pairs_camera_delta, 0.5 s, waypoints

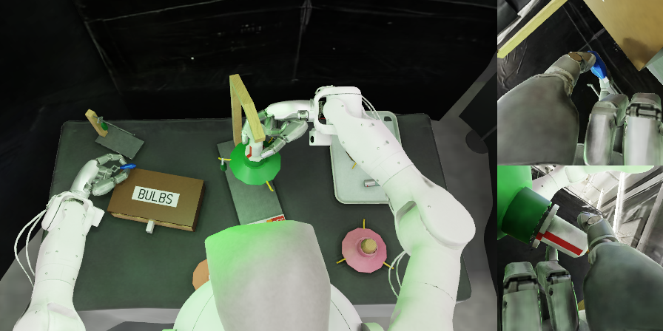R 17 -41 937, -61 79 -1, 71 54 -45, 46, tips -52 -67 200, -49 -123 200, -26 -78 97, -6 -80 91, 13 -86 81. L -347 4 1163, 81 -20 56, -52 -69 50, 14, tips -42 85 192, -43 108 193, -25 79 97, -4 81 92, 15 86 82. Camera 1169, 0 -40 -92

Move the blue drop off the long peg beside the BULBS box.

R: position x=+1 y=+0 z=+0 rotation rx=+0.1 ry=+0.2 rz=+0.4 grip=+2 thumb thumb_x=+0 thumb_y=-1 thumb_z=+0 index index_x=+0 index_y=+1 index_z=+0 middle middle_x=+0 middle_y=+0 middle_z=+0 little little_x=+0 little_y=+0 little_z=+0 | L: position x=-7 y=+9 z=+5 rotation rx=+0.0 ry=+2.0 rz=-2.6 grip=-14 thumb thumb_x=+0 thumb_y=+0 thumb_z=+0 index index_x=+0 index_y=+0 index_z=+0 middle middle_x=+0 middle_y=+0 middle_z=+0 little little_x=+0 little_y=+0 little_z=+0
